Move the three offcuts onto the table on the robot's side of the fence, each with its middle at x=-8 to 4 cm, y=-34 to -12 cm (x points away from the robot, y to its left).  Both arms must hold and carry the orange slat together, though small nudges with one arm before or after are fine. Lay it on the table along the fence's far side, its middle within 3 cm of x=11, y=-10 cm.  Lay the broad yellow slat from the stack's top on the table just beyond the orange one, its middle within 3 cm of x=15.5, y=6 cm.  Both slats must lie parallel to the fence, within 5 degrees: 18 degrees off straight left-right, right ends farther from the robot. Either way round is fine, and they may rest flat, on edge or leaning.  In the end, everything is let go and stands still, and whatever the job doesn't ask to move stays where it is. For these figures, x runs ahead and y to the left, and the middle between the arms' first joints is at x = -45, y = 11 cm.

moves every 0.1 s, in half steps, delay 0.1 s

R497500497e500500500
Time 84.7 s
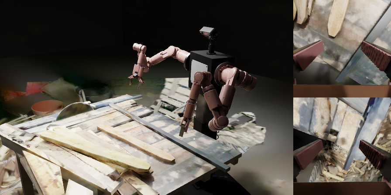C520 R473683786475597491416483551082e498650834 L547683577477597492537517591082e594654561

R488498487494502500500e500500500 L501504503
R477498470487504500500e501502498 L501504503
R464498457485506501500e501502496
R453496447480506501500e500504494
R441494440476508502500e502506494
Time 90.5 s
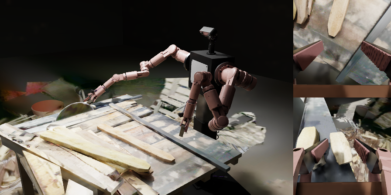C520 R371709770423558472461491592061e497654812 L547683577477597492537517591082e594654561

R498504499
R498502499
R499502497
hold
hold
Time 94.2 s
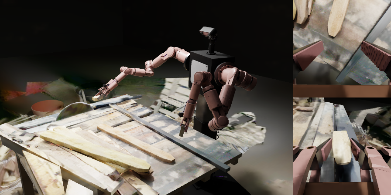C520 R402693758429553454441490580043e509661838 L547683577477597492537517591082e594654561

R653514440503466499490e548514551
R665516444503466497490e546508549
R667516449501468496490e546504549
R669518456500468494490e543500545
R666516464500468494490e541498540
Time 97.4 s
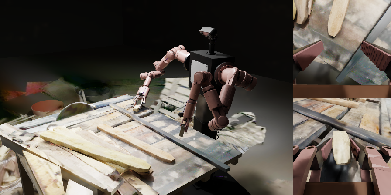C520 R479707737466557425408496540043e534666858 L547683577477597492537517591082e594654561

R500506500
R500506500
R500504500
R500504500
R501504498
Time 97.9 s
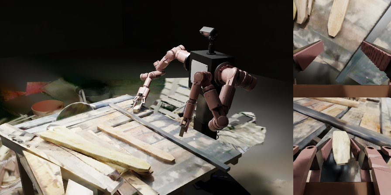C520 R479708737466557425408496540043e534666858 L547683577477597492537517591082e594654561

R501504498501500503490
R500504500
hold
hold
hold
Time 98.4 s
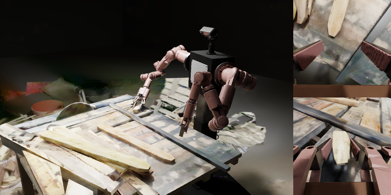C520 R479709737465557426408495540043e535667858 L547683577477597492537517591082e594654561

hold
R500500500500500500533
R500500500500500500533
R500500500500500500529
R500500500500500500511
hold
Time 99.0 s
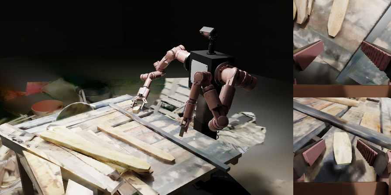C520 R479709737465557426408495540073e535666858 L547683577477597492537517591082e594654561

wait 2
R501484503
R502468505
R503450510
R506438513
R503450510
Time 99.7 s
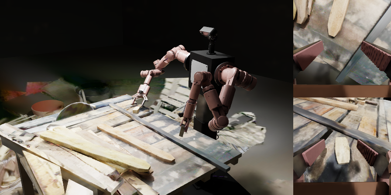C520 R480701738465557426408496540074e533664860 L547683577477597492537517591082e594654561

R502464507
R501482504
R499494502
hold
hold
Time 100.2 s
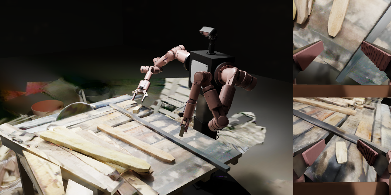C520 R480695739465557426408495539074e529660862 L547683577477597492537517591082e594654561

hold
R494500500e501502498
R473500503500504500500e496502494
R446500508499508502500e491504490
R420498510501508504500e485506484
R401498515501510504500e478506477
R387496519501512504500e473506473
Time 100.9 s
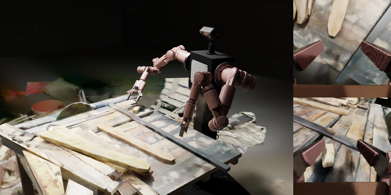C520 R466695742460557428411493544074e526661859 L547683577477597492537517591082e594654561

R376498526501514503500e471506468
R369496527501514504500e466506464
R370498532501514504500e465502462
R373498535499514502500e464500459
R381500536500512500500e464498459
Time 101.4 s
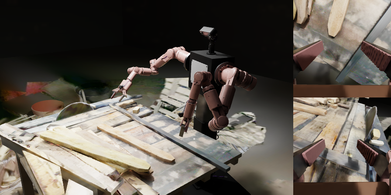C520 R433695750449556435417489555074e518662851 L547683577477597492537517591082e594654561

R389502537500512500500e464494459
R399504534498512499500e464492457
R410508531499510497500e466490458
R424508528499508497500e467488461
R434508523499506497500e470486464
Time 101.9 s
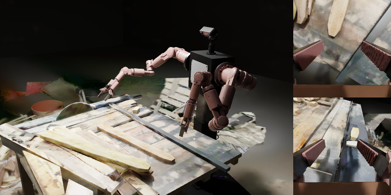C520 R405697759443557440423489563074e509660840 L547683577477597492537517591082e594654561

R446510519499504497500e474486467
R456510516499504497500e478488473
R467508509e483490477
R478504507498502499500e488492485
R488502504e494496492
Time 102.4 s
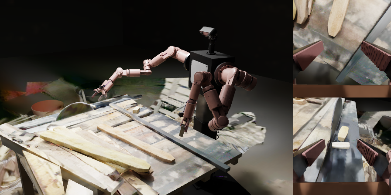C520 R393700764442557442425491566074e503657832 L547683577477597492537517591082e594654561

R496502501e497498497
hold
hold
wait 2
R497508497
R493516491
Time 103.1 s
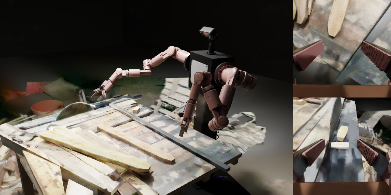C520 R392701764442557442425492566074e502656831 L547683577477597492537517591082e594654561

R493518489
R496510494
R496510494
R494510494
R494512492501502498500
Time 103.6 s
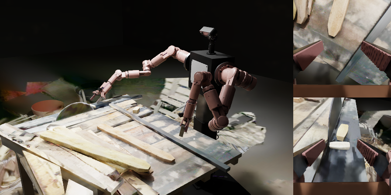C520 R390704762442557442425492566074e501657827 L547683577477597492537517591082e594654561

R496512492
R496510492
R495508496
R495508496
R498508495
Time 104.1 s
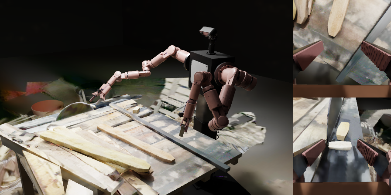C520 R389707761442558443426492566074e500657824 L547683577477597492537517591082e594654561

R498506495
R497506497
hold
R499502497
R499504497
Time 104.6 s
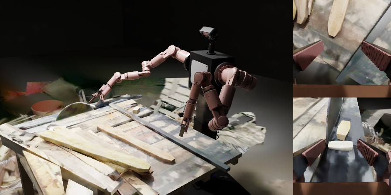C520 R388709760442558443426492566074e500657822 L547683577477597492537517591082e594654561

R499504497
R499504497
R497504497
R499504497
R499504497
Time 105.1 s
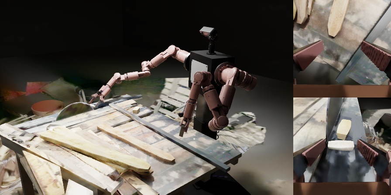C520 R388710759443558443425492566074e500657820 L547683577477597492537517591082e594654561

R498504499
R499504497
R499504497
R499502497
R496502499
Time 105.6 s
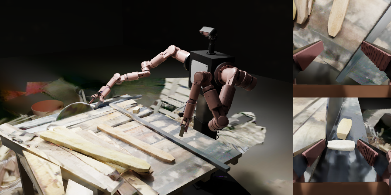C520 R388711759443558443425492566074e499656819 L547683577477597492537517591082e594654561

R499504497
R499502497
hold
hold
hold
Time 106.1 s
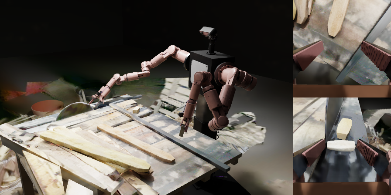C520 R387712758442558443425492566074e499656818 L547683577477597492537517591082e594654561

hold
R500500500500500500460
R500500500500500500460
R500500500500500500460
R500500500500500500460
R500500500500500500460
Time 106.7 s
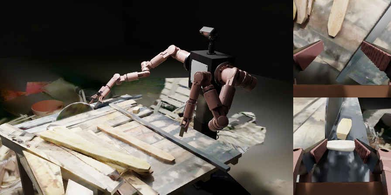C520 R387712758442558442426492566062e499656818 L547683577477597492537517591082e594654561

R500500500500500500460
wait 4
R502478501
R501458503
R515444518
R529438532
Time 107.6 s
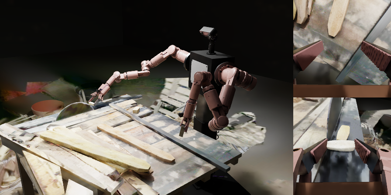C520 R387704758442557442426493567062e499655822 L547683577477597492537517591082e594654561

R528454534
R519468530
R514486515
R504498506
hold
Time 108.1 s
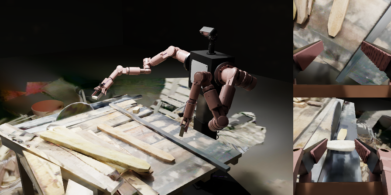C520 R393695765442558442426491566062e502655835 L547683577477597492537517591082e594654561

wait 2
R505500498e503502503
R516502497499498502490e511510510
R534506493499494502490e523518519
R553510494497494501490e532524529
R569512491496492501490e543528539
